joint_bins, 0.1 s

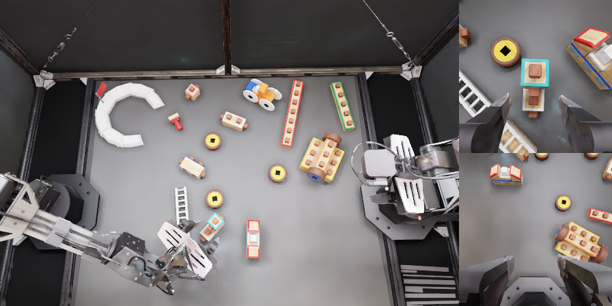R joints 4 -50 39 -3 76 4, 0 -290 239, -1 44 -90, 100 1 0, 51. L joints -27 12 25 38 51 80, -77 64 71, 36 -35 -86, -67 -75 3, 55. Camera -146 0 925, 31 0 -95, -3 -100 -1

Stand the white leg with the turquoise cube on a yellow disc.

128 128 128 128 128 128 235 128 129 128 129 127 129 253
